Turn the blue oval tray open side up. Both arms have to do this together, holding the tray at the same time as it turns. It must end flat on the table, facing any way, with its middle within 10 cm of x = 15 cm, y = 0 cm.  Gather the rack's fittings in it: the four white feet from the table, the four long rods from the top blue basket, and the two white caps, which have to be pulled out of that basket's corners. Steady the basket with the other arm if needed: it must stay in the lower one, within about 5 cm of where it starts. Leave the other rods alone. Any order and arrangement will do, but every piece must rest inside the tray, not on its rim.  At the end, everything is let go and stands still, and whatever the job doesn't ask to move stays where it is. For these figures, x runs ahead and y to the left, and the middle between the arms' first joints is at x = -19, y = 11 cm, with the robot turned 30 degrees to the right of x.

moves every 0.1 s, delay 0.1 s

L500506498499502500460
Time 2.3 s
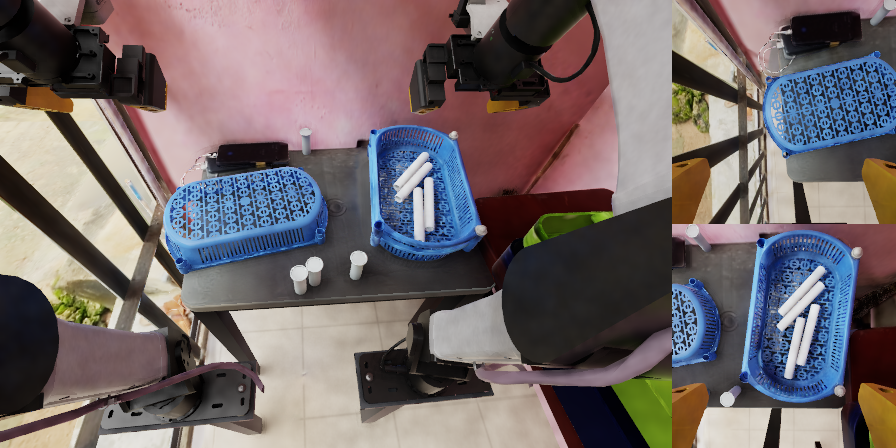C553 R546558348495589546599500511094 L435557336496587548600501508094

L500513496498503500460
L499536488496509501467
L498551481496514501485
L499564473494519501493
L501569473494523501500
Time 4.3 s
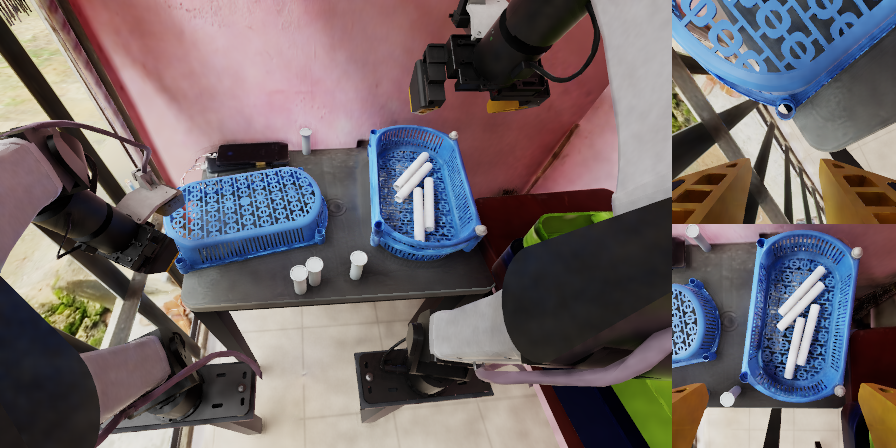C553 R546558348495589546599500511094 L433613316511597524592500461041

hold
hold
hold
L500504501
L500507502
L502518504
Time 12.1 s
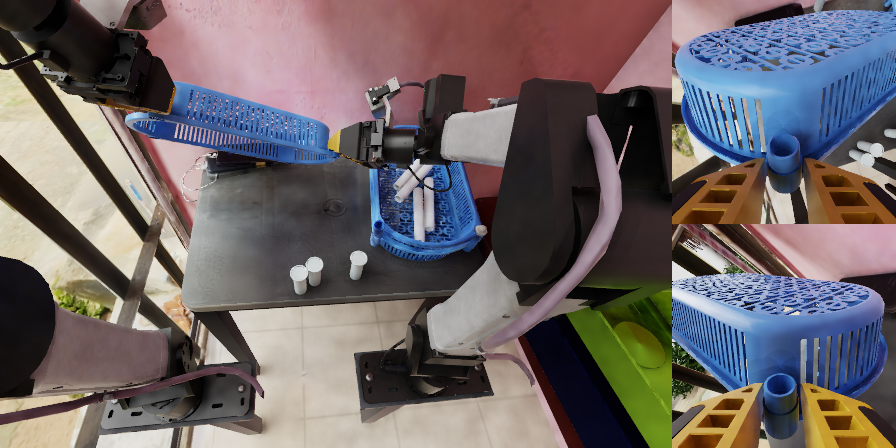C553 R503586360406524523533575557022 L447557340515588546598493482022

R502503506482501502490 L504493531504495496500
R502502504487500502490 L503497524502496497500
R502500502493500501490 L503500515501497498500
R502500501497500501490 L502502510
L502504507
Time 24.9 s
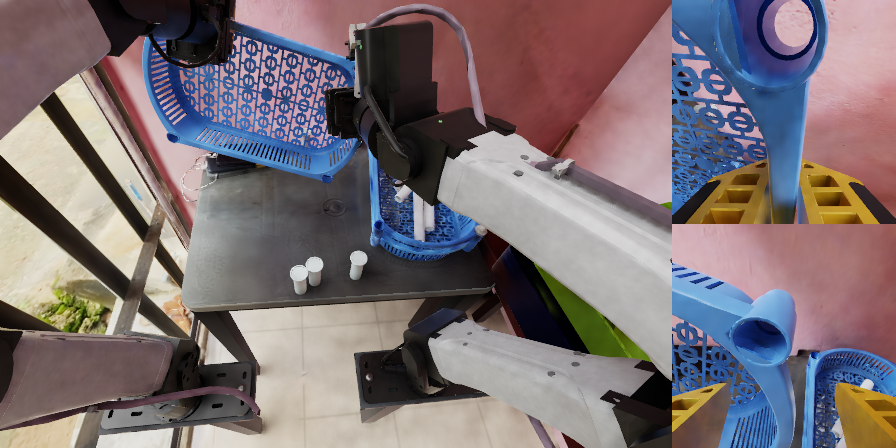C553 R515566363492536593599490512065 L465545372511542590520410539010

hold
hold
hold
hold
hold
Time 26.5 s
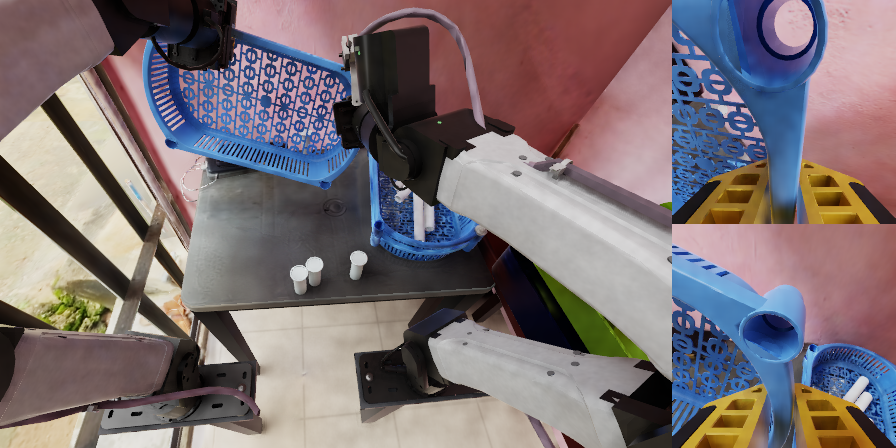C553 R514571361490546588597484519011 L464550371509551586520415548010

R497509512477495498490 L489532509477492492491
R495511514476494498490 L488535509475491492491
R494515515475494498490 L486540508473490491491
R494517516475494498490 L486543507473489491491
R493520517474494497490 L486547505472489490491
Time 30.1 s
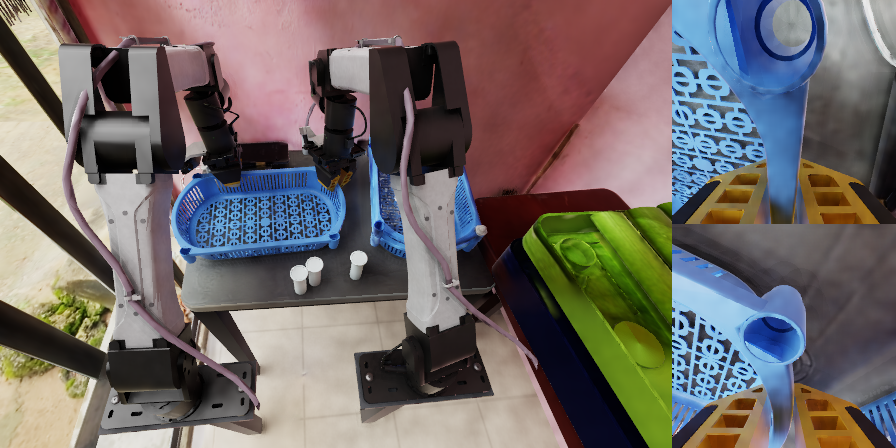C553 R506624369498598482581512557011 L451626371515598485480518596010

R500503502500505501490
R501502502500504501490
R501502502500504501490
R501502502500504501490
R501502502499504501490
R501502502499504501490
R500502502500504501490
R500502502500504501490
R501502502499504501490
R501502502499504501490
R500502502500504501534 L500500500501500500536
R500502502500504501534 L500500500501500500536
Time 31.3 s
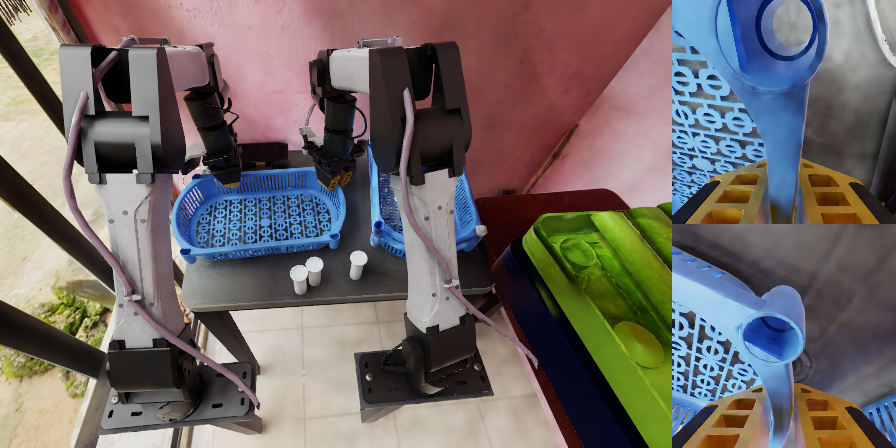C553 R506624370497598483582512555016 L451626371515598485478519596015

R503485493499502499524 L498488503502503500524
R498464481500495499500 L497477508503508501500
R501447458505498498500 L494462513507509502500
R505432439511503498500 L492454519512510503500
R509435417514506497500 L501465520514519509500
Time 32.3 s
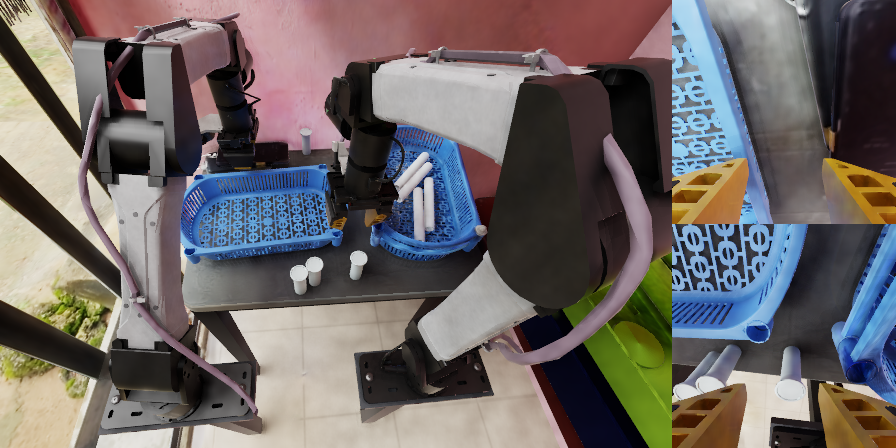C553 R516608326497600494599504516044 L462617384497599510507490599045

R507500480505498495500 L528471529528560545500
R505500487504493496500 L525472528528559547500
R504498492504490496500 L527471527528558550500
R504497492504488497500 L529469526527557552500
R503497492504487497500 L528469524525554552500
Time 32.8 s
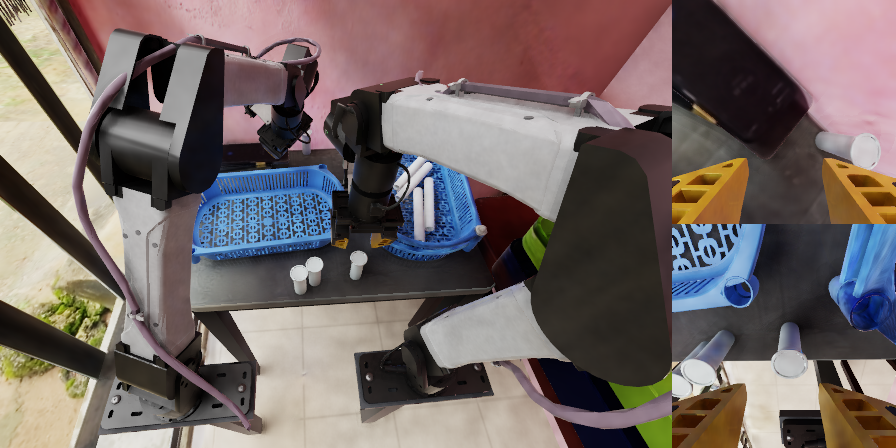C553 R517609323498600496600503507044 L477615399483580558567467566045

R503497492503487497500 L528471521523551551500
R503498495503488497500 L520474511516538544500
R503499496501491497500 L515477504510528536500
R503500497500493498500 L511481499505518526500
R501500499500495499500 L510481498504512519500
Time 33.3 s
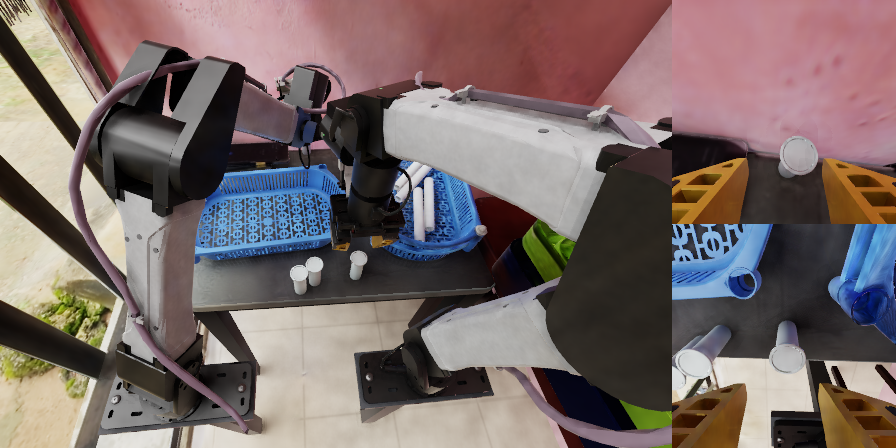C553 R517608322500600500599500516044 L484611408490556583598490519045

L509482497504509514500
L509482497504507512500
L509482497504506510500
L509481498504506510500
L506481498504505509500
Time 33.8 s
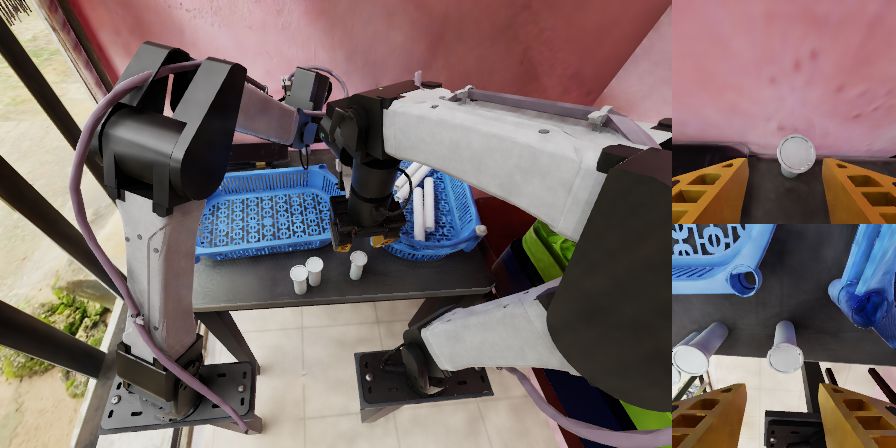C553 R517608322501600500598499519044 L486611407491555583599495513045

L501482499504503508500
L497486500503501506500
L497494500501500504500
hold
L500503500
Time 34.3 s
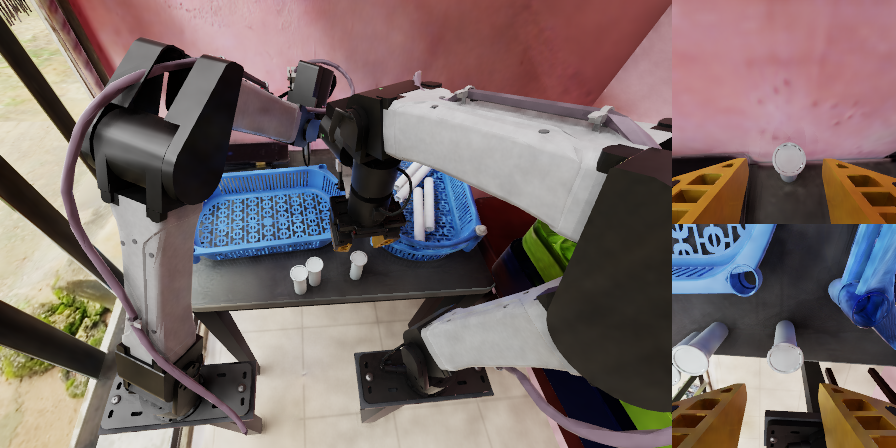C553 R517608322501600500598499519044 L486606407490551585599501511045

L500503500
L501503500
L501503500
L501502500
L500502500
L500502500
hold
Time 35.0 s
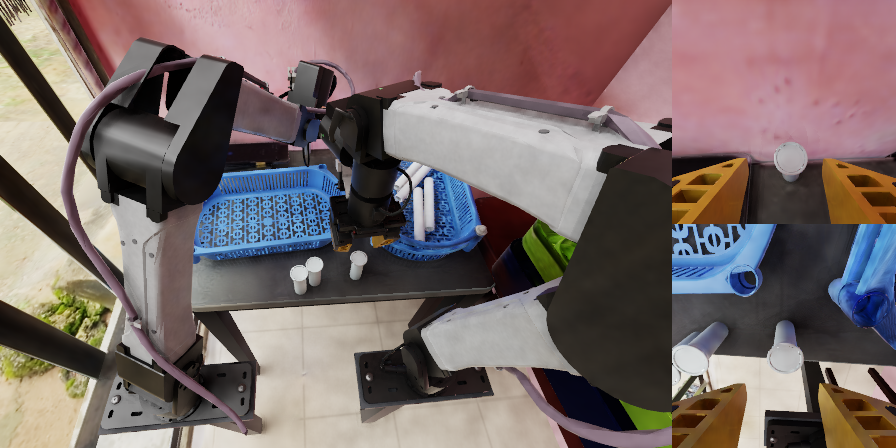C553 R517608322501600500598499519044 L486606407490551585599502511045

hold
R500503499500501500507 L501505502
R501506499500501500507 L502508503500498500500
R501517499 L502519509
R501526501 L503530514500497500500
R501529501 L501538517499497500500
R501528500 L499535518
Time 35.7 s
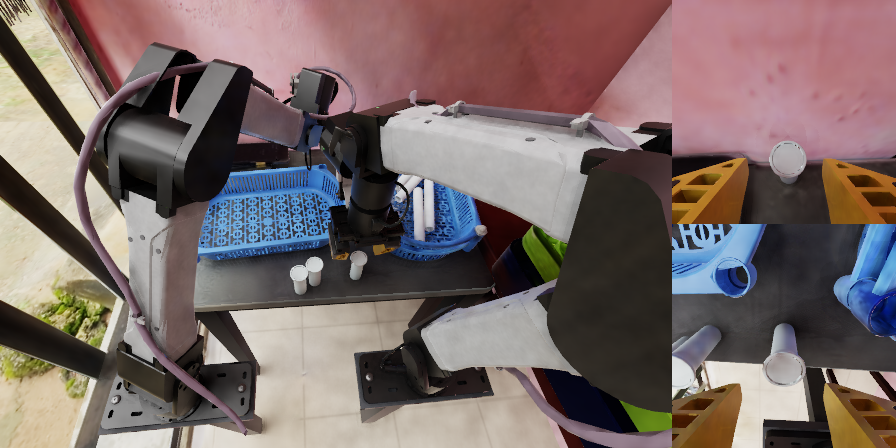C553 R518616321501600500598499518051 L487614409489553584599503512045

R501520501 L499520516
R501513501 L498508514503498498500
R500506502 L498502511503498498500
R500504503 L498501510502498499500
R500504502 L498502509
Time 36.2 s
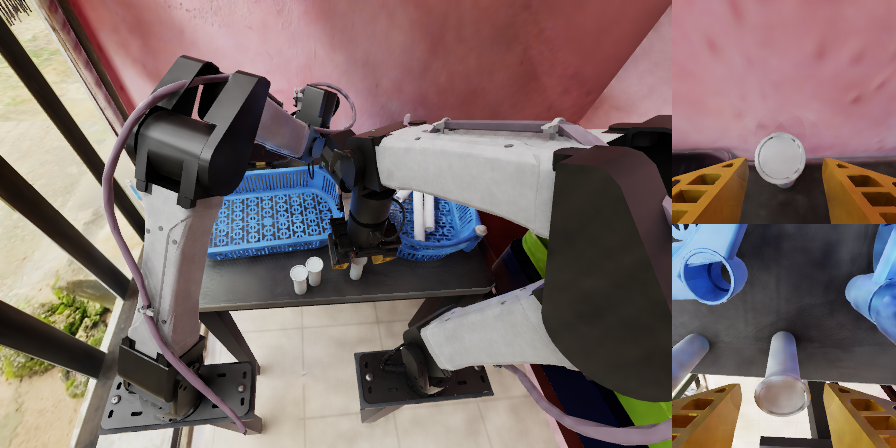C553 R518620321501600499598499518051 L488619411489553584599503512045

R500504502 L498502508
R500503502 L497504507
R500502502 L497504507
R500501502 L497504505
L497501504
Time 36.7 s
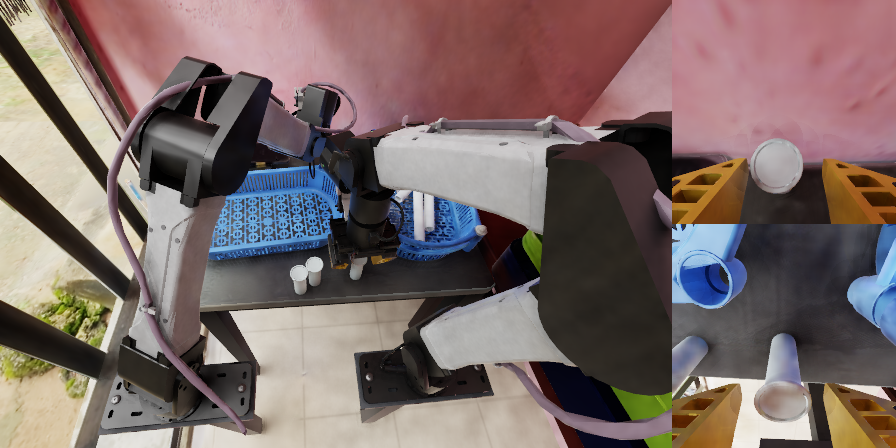C553 R518621321501600499598499518051 L488620412488552584599502512045

L497499503
L497498503
L497499502
L497500501
hold
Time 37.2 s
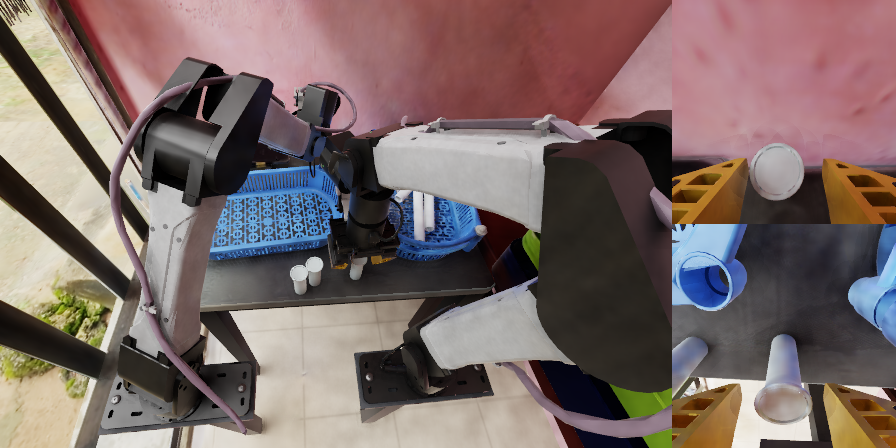C553 R518621321501600499598499518051 L488619413488552585599502513045

hold
hold
hold
R500500501500500501469 L500501500500500500475
R500500501500500501469 L500501500500500500475
R500500500500500500484 L500501500500500500488
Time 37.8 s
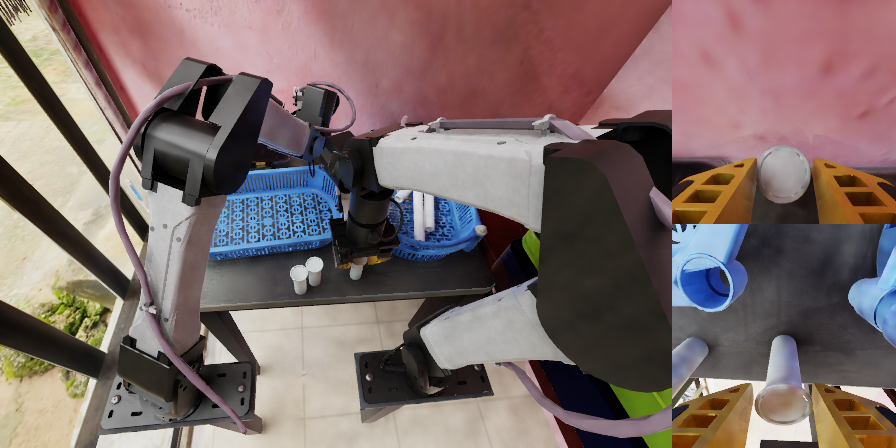C553 R518621321501600499598499518033 L487619413488551585599502513031

R500500500500500500491 L500501500500500500491
R500488500500500500491 L496490489500499500491
R500477500500500500491 L492478479500499500491
R496455508501494501490 L475458453500495500490
R490437520504488503490 L460438433500493500490
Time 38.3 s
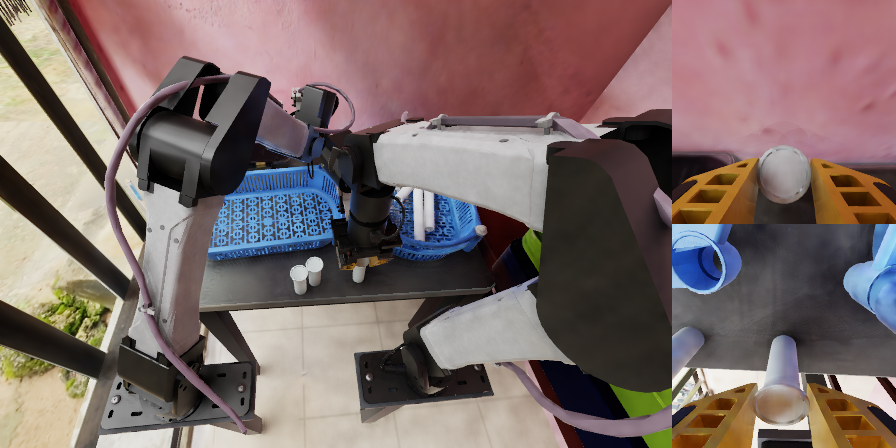C553 R519618319503600495598498519029 L486619409486553584599503514030

R482440538505470504490 L449434430504490499490
R477454550504454504490 L442442435506488498490
R475475556502440501490 L438467435503488499490
R475485557501433500490 L438484434499488500490
R475490557501429500490 L441492436499489500490
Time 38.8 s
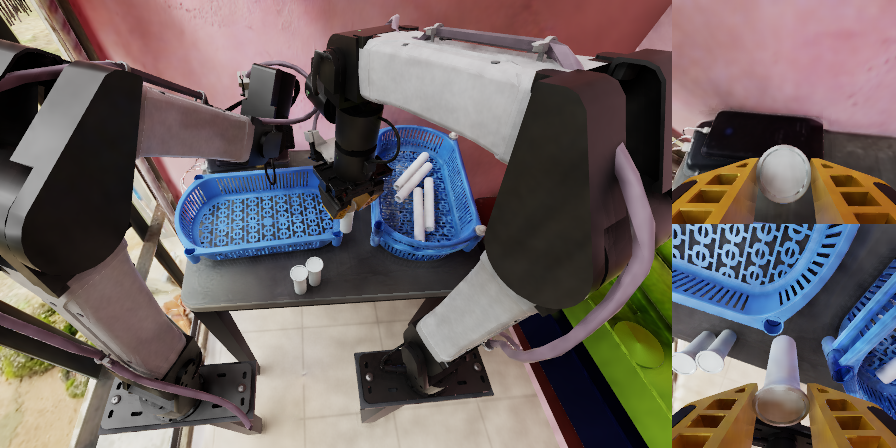C553 R509600339502600499576499565029 L462598381474552582596502529030

R475492557501427500490 L444493438501490500490
R480506547502436501490 L458511451500492500490
R484520539502446501490 L473530464499496500490
R492532522501465500490 L489547479
R496538513501479500490 L496554484496501501490
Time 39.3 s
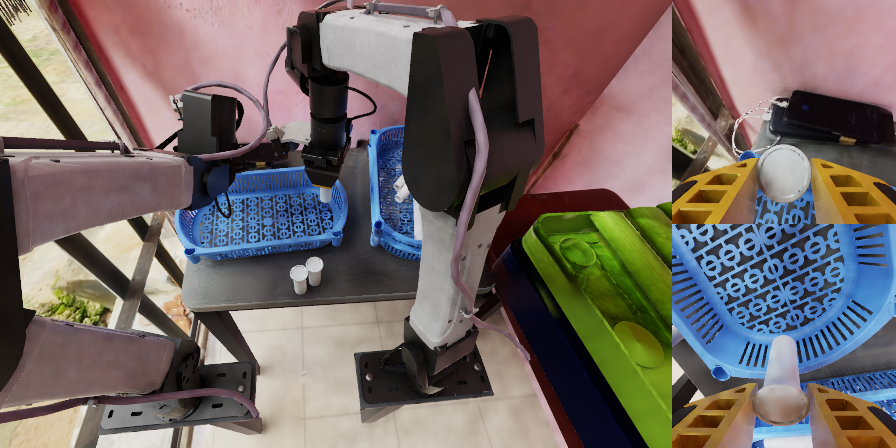C553 R501606357501600500513499599029 L444601365464548580591499541030

R501539502499489499490 L501554489495502501490
R504541495497494498490 L501554488494502501490
R505531494496497498490 L501539489495502501490
R505520494497499498490 L501527488495502501490
R504510496 L502514490496502501490
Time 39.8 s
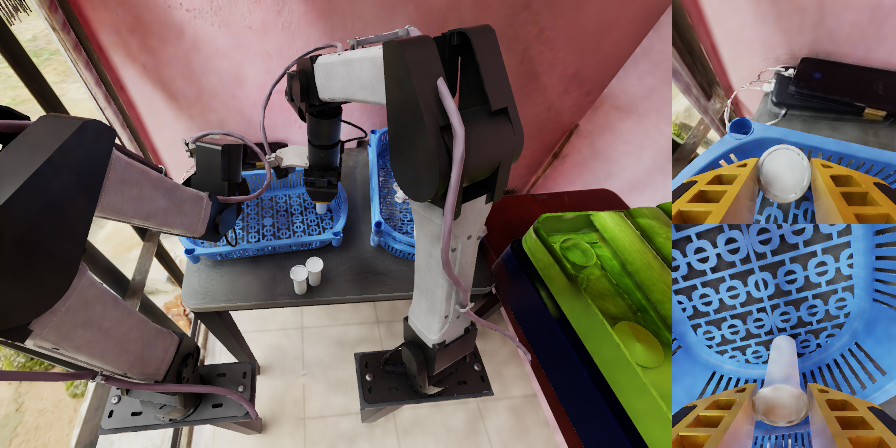C553 R500618358500600501504499600029 L444616364464549579591500542030

R503506497 L502509491497502501490
R503505497 L502509491497502501490
R503504497 L502509491497502501490
R503504497 L502508491497502501490
R503504497 L502508491497502501490
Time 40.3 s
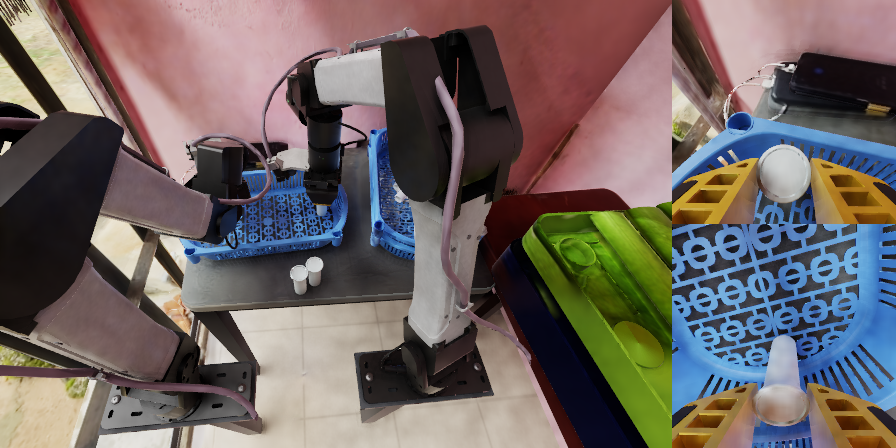C553 R500619358500600501504499600029 L444617364464550579591500542030

R503504498 L502505493498502500490
R502503499 L502502496
R502502499 L502501497
L502501498
L502501499
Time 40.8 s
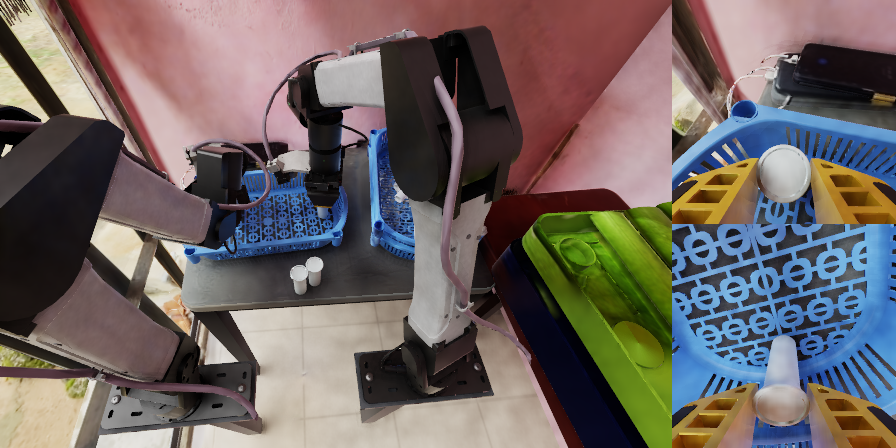C553 R501620357501600500504500600029 L444618362464551578591501541030

L502501499
hold
hold
hold
hold
R500500500500500500521 L501500500500500500521
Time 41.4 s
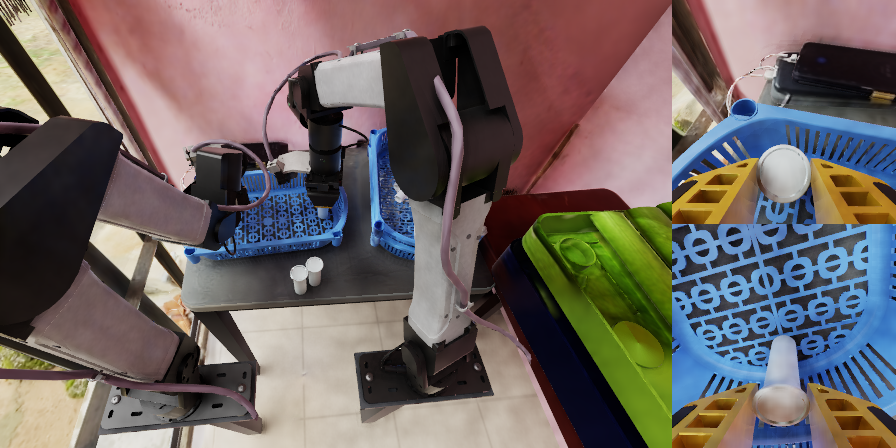C553 R501620357501600500504500600029 L444618362464551578591501541030

R500500500500500500521 L501500501500500500521
R499489502500500500514 L500487503500500500514
R498477504 L499473506
R497462506 L504462505502503501500
R495451511504501502500 L510454507504507500500
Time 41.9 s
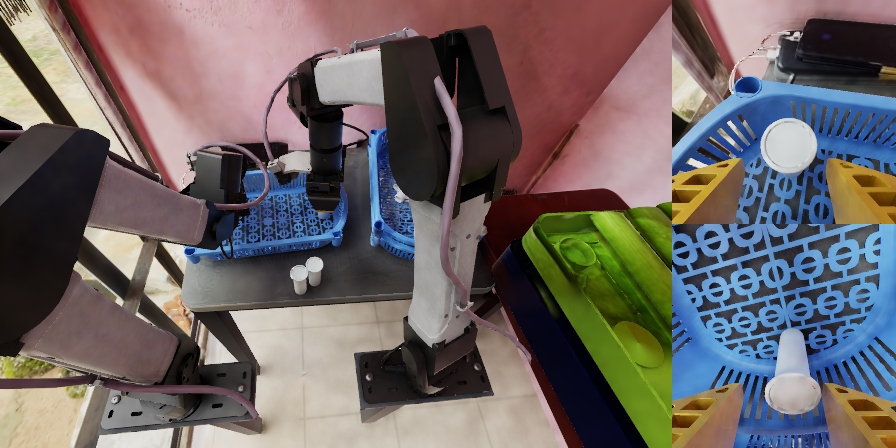C553 R502618356503600497504503600049 L444620358466557575592505539050

R508460509507513505500 L529464487494522503500
R522471506510524507500 L546475469485536505500
R544478499513542509500 L563477456480549506500
R556480493514555511500 L571478452479556505500
R561484490514563513500 L575477451478559504500
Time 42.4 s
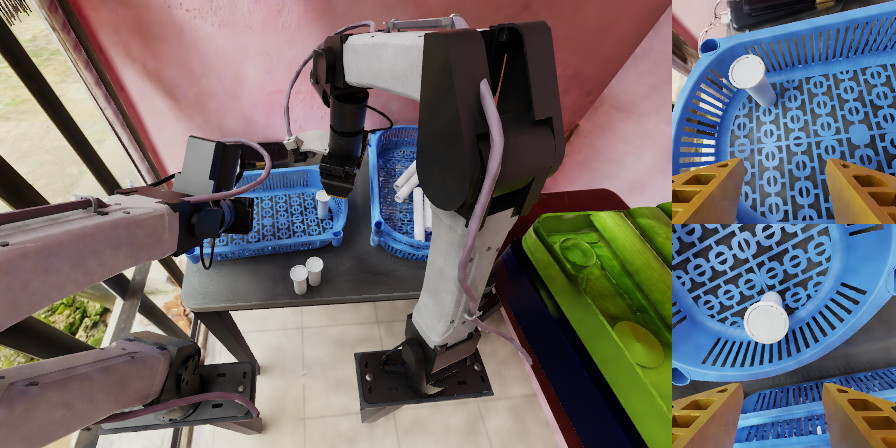C553 R515609358498600507537494593049 L459615338492580560598516493050

R562489490514566514500 L576477451477559503500
R561490489514567515500 L574478452477557503500
R561488489514567515500 L571481453477555502500
R557485491514564515500 L554485469484540500500
R554485493514561514500 L539487483491527497500
